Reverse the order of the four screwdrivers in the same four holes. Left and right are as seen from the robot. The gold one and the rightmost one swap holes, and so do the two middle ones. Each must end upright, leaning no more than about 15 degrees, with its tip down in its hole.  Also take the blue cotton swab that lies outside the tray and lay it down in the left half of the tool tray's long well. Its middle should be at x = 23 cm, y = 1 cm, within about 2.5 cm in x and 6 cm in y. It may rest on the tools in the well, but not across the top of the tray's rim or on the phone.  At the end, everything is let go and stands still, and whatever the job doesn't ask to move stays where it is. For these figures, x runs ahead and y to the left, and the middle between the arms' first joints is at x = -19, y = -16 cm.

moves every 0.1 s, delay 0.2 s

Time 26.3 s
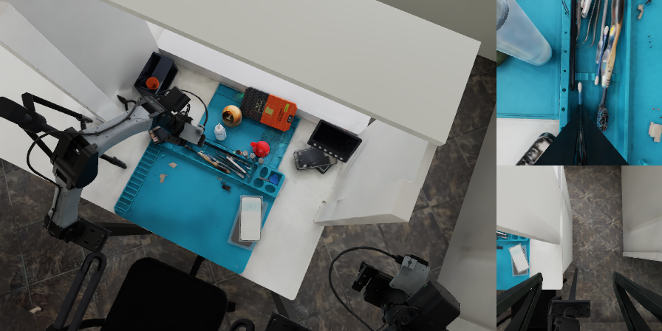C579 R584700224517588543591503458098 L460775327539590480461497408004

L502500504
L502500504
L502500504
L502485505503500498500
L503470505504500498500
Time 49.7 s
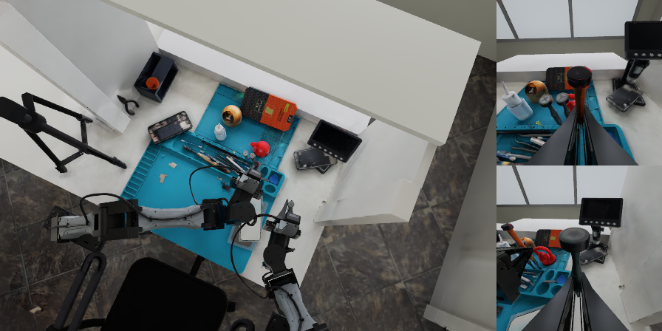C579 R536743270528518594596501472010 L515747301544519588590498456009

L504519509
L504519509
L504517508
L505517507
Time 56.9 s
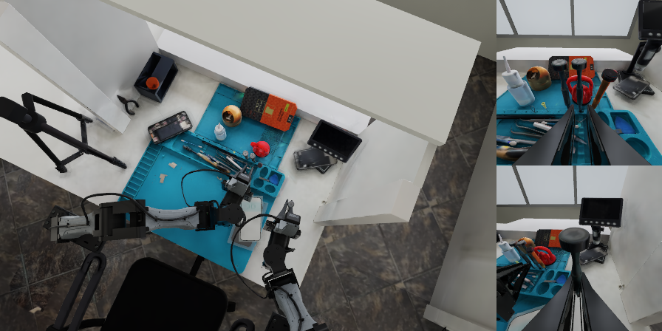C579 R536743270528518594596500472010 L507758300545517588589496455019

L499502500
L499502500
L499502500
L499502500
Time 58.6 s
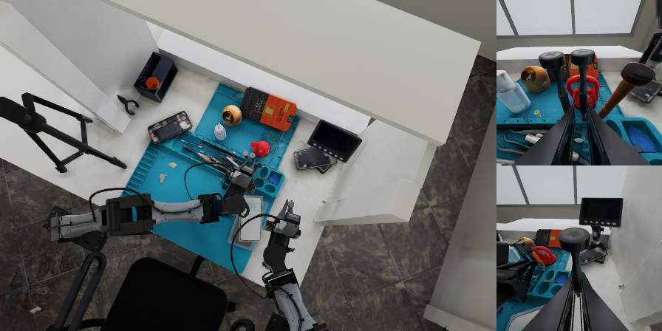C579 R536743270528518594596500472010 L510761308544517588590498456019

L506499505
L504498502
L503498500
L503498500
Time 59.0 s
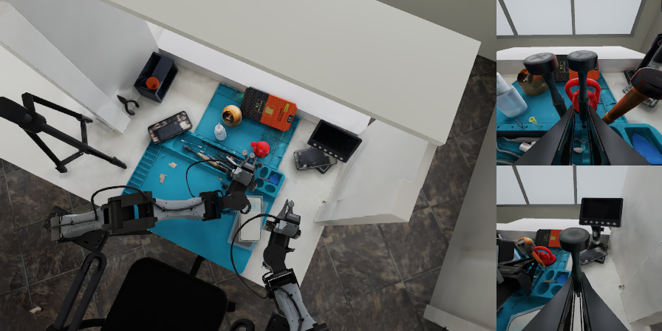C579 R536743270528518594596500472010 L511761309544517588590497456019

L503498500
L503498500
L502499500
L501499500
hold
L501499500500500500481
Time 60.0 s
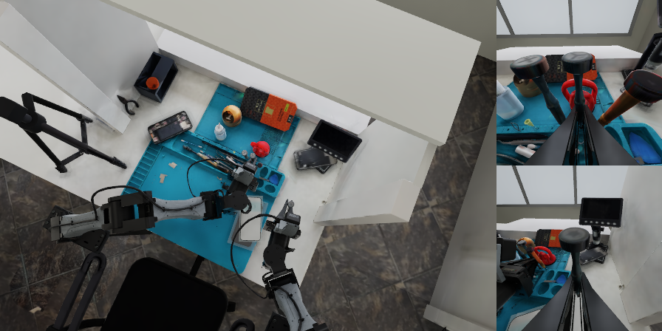C579 R536743270528518594596500472010 L512761309546518587589497454010

hold
L498499501
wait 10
L500487501501500498492
L501475501501499496492
L501472501501499496492
L501469501501500496492
L501464501502499495492
L501459501502499493492
L501461501502499493492
L501466500502499494492
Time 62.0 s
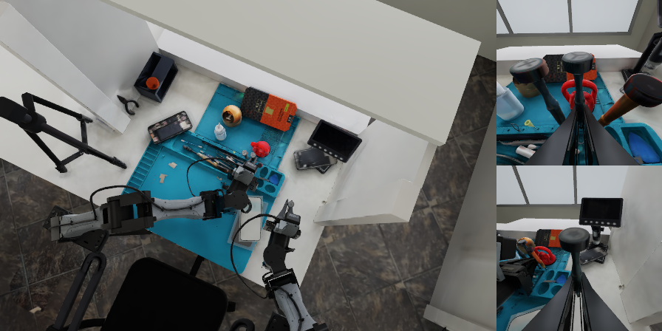C579 R536743270528518594596500472010 L512760309546519587589497454010

L502471500502500495492
L504476498501502495492
L505478497501503496492
L506478496501503495492
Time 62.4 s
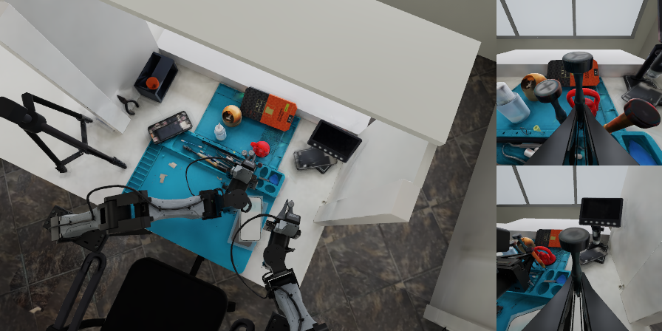C579 R536743270528518594596500472010 L510757310543517589590496457010

L505480496501503496492
L505488496500503497492
L504497496
L503503497
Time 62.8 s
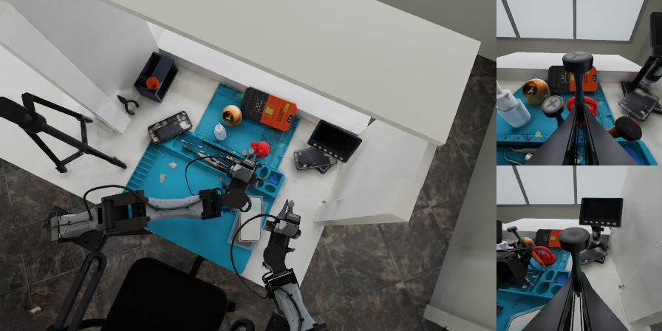C579 R536743270528518594596500472010 L511750310544514588590493456010

L502504497
L501504498
L500504498
L500503498
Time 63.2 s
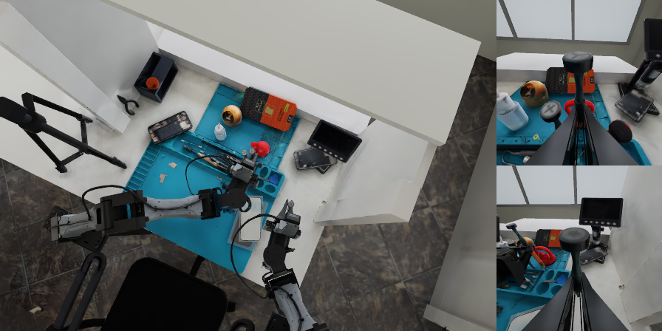C579 R536743270528518594596500472010 L512750310546515588589492455010

L500503499
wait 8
L497498494
L494496488
L489490481
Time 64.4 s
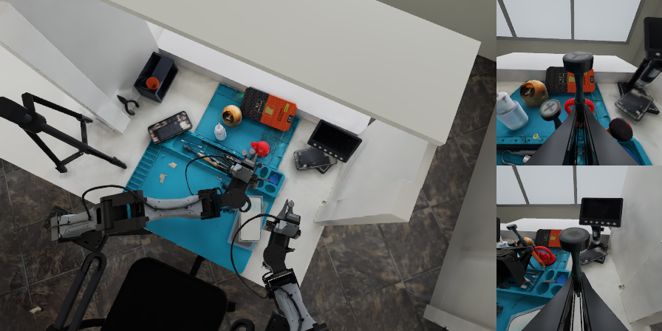C579 R536743270528518594596500472010 L512751310546515588589493455010

L488479473
R488501509500501500491 L483471476501499496492
R477502519500502500491 L477471483501498496492
R473501523500504500491 L475477492500497496492
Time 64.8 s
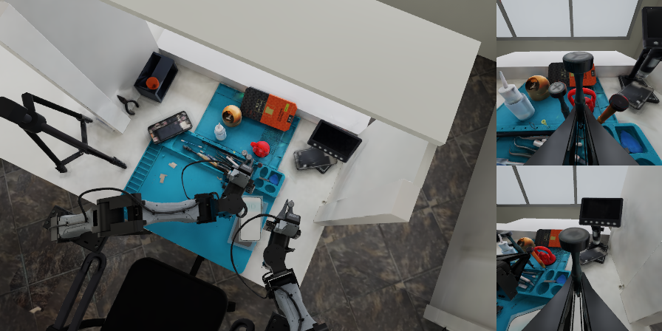C579 R536743271528518594596500471010 L508751303547517587588496453010

R470498524501505501491 L470482500500497497492
R470497525502506502491 L467484502500498497492
R473497523503506503491 L469485504500499497492
R473499522503506503491 L467487505500501498492
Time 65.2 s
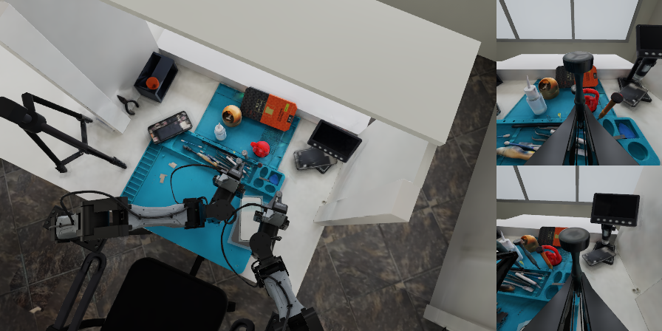C579 R526745279530520593595497470010 L498747302546516587589495454010

R473499522502507503491 L462490507500502499492
R471499523502506502491 L459492510500503501492
R471498522503506503491 L459493510500504502492
R471498522503506503491 L460494509500506502492
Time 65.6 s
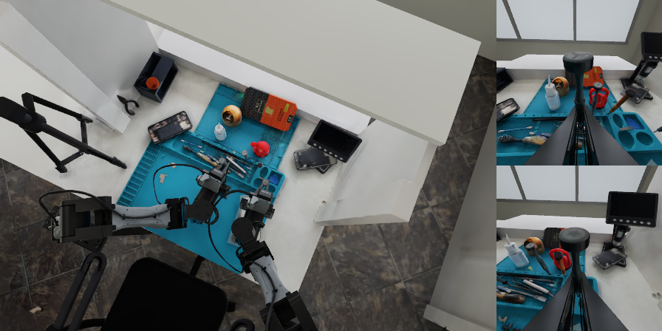C579 R517746288533520592594497467010 L486744303548516586588494453010

R471499522502506502491 L460495507501507503492
R479498514503505502491 L474497505501506503492
R479498514503505503491 L474498505501506503492
R477500516502506502491 L470498505500507503492
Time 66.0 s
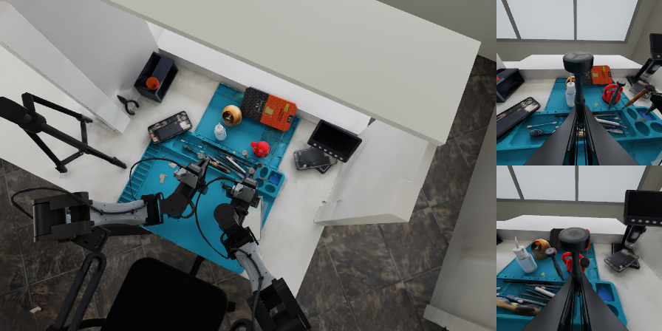C579 R508747295536520591593497464010 L472743306550516585586495450010

R470500521502506503491 L461498507500507503492
R477499514503504503491 L474495505501505501492
R484502516503504503491 L490497502501504501492
R491505520503504502491 L501500499500503502492
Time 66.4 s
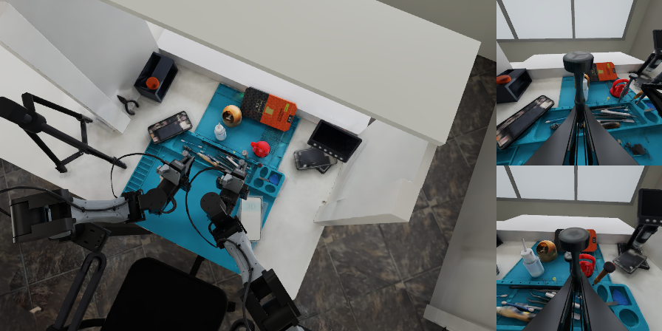C579 R501748302538520590592497461010 L460742308554517582584496446010

R492507519502504502491
R499510515501503501491
R503508514502503501491
R505506514502502501491
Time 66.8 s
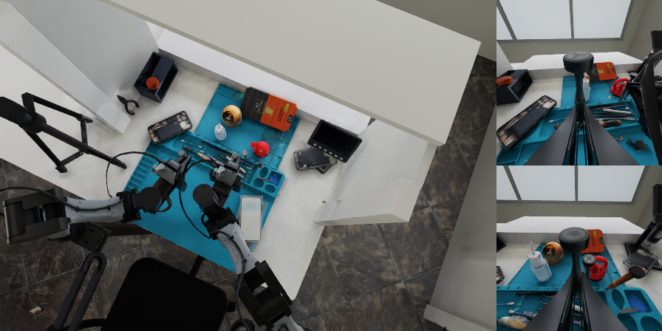C579 R497751307539520590592498460010 L460743307556518581583497444010

R506504512
R505503511
R501502511
R500503511
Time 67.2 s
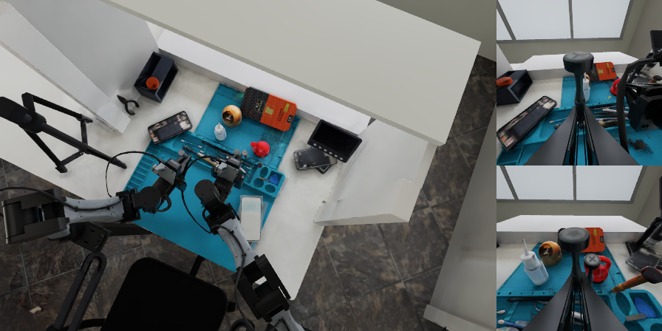C579 R500753310541520589591499458010 L460742307556518581582497443010

R501504511
R501504511
R501503510
R499501507
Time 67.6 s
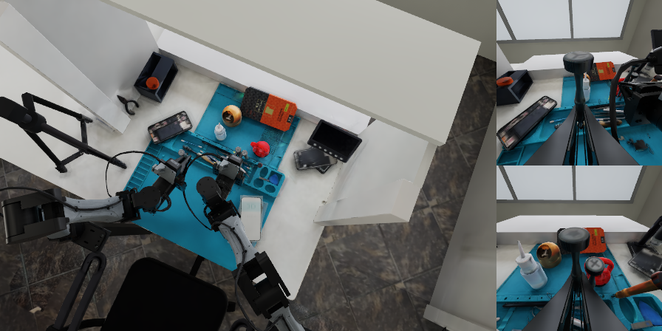C579 R501754312541519589591499458010 L460742307556518581582498443010

R498500505
R498499504
R498499504
R498500504
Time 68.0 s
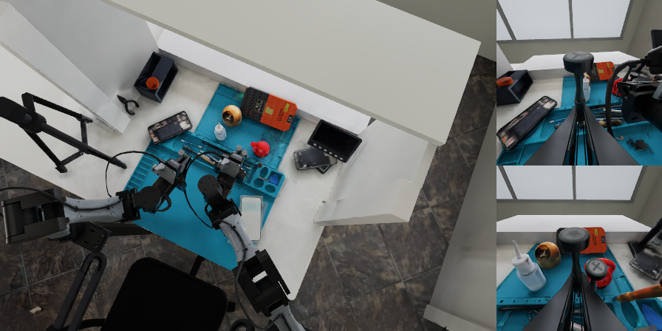C579 R501755313541520589591499458010 L460742307556518581582498444010

R499500503
hold
hold
hold
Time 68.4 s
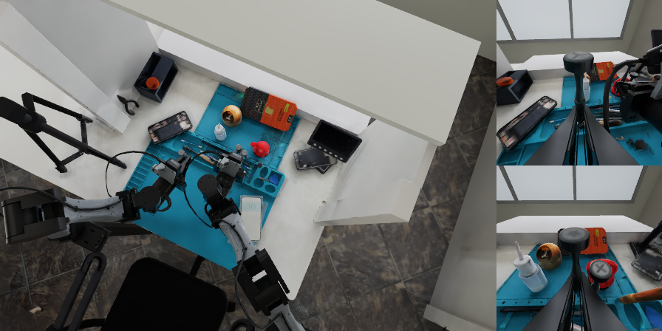C579 R500755314541519589591499459010 L460742307556518581582498444010

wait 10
R499503499
R499506499498499500491
R500508499
R500508499
R500510498
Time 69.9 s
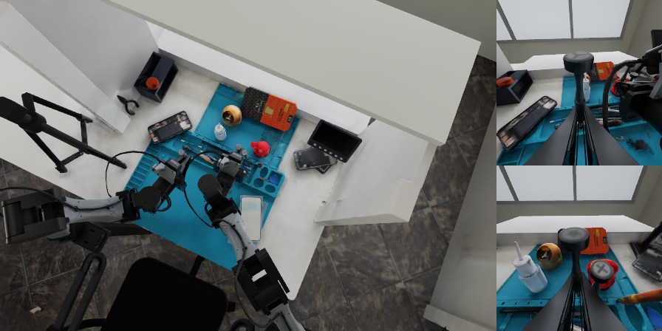C579 R500755314540519590591500459010 L460742307556518581582498444010

R501512498497500499491
R501512498497500499491
R500511498
R501512498497500499491
